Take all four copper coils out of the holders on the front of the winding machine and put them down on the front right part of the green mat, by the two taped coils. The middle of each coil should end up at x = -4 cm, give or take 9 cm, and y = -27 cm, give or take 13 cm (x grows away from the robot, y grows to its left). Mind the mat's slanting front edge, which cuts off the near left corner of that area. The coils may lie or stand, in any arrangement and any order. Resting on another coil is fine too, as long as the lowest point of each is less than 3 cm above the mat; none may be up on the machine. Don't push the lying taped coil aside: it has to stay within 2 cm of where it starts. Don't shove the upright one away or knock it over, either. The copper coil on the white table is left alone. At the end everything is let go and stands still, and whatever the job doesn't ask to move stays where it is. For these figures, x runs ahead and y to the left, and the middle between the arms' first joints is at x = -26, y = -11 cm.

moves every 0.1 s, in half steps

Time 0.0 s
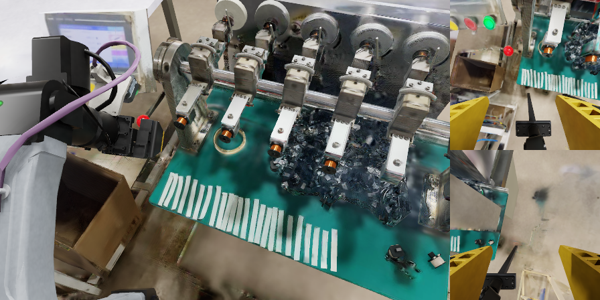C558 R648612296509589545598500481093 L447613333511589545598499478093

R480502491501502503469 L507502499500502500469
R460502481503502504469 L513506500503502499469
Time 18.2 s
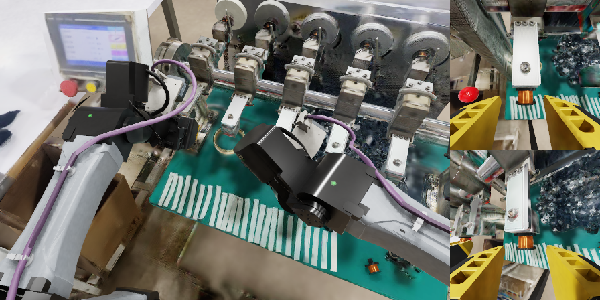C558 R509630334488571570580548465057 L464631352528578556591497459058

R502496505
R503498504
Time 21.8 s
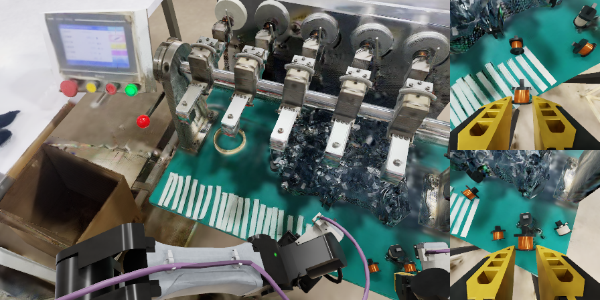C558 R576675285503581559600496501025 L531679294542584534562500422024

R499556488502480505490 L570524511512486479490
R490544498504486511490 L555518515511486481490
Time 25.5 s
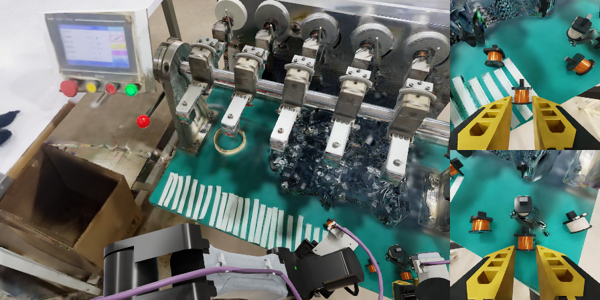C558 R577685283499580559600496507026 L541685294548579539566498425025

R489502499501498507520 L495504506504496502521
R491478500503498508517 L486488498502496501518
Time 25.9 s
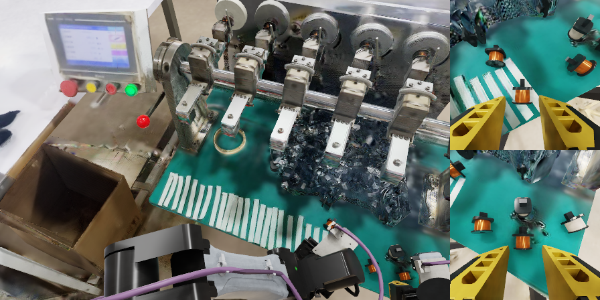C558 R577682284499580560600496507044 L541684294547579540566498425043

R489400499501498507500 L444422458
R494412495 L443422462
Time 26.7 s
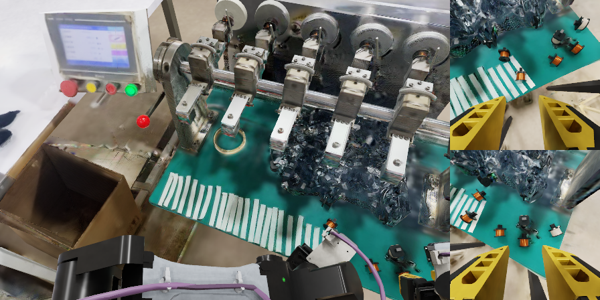C558 R577668284498579561600497507044 L536672288548578540566497425043

R491492496499498506500 L474500499
R491492496499498506500 L474500499
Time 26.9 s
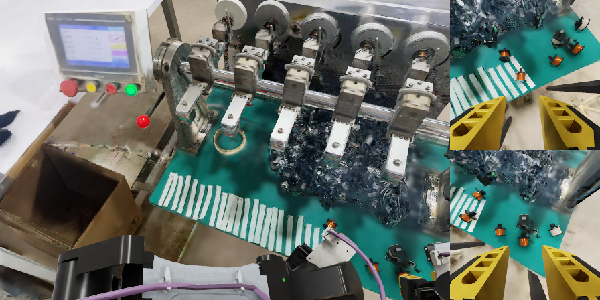C558 R577668284498580560600497507044 L536672288548578540567497425043

R490492498499498506500 L474500499
R492492498499498506500 L475500497
R492490498499498506500 L477498498
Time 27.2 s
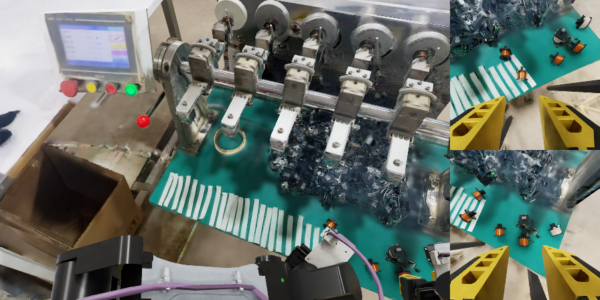C558 R577668284498580560600497507044 L535673288548578540567497426043

R490490498501498507500 L480496500
R490492498499498506500 L485496499
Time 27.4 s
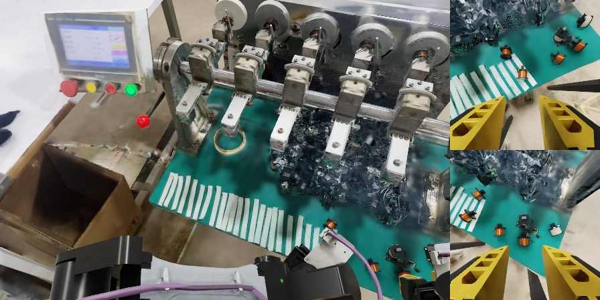C558 R577668284498580560600497507044 L535673287547578540567498426043

R490492498501498507500 L485496499
R492490498501498507500 L485496499
R492490498501498507500 L485496499
R492490498501498507500 L485496499
R490490498501498507500 L485496499
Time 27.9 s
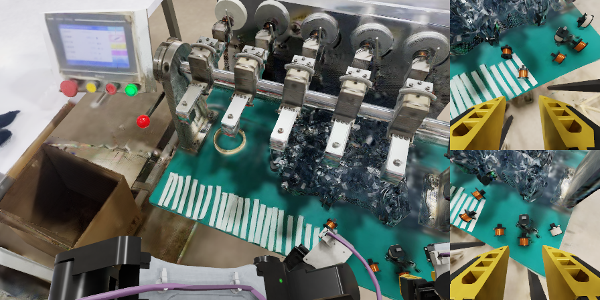C558 R577668284498580560600497507044 L534673287547578541567498426043

R490490498501498507500 L489496499
R492492498499498506500 L494498499
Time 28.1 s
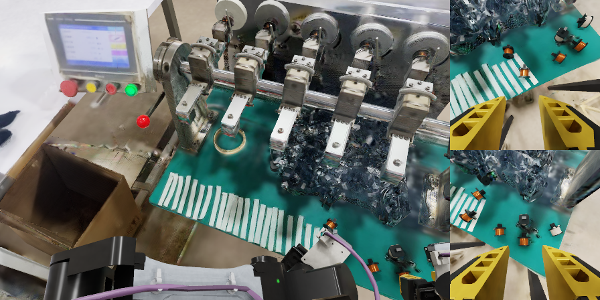C558 R577668284498580560600497507044 L533672287547578541567498426043

R492492498499498506500 L496502498
R492492498499498506500 L496502498
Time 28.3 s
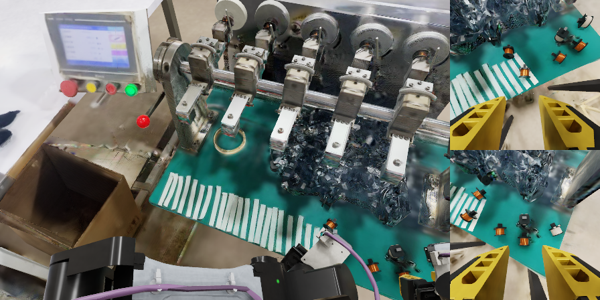C558 R577668284498580560600497507044 L533672287547578541567498426043

R492492498
R491492500
R491490500
R491490500
R491490500
R492492498
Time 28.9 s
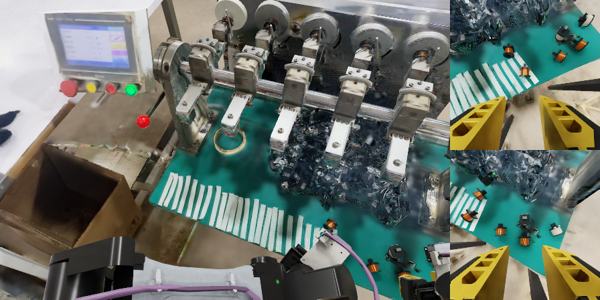C558 R577668284497580560600498508044 L533672287547578541567499426043

R492492498
R494494499
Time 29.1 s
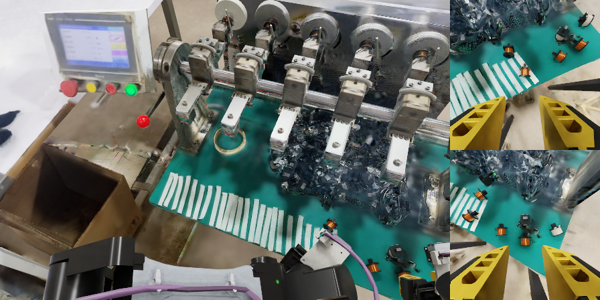C558 R577668284497580560600498508044 L533672287547578541567499426043

R496496500
R496496500
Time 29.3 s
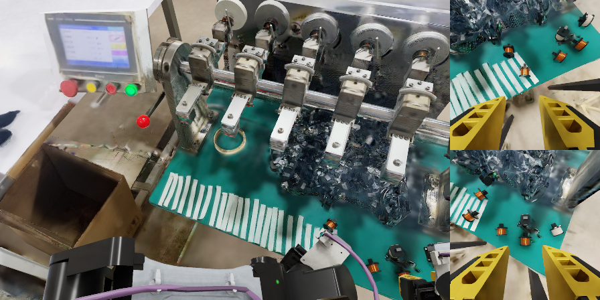C558 R576668284497580560600498508044 L533672287547578541567499426043

R494494499
R496494500
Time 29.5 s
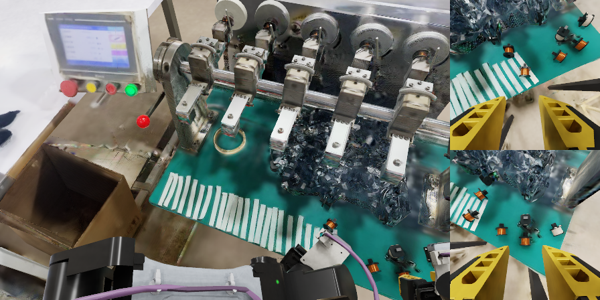C558 R576668284497580560600498508044 L533672287547578541567499426043

R496494500
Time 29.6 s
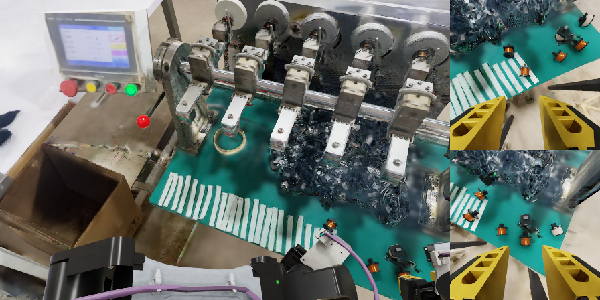C558 R576668284497580560600498508044 L533672287547578541567499426043

done
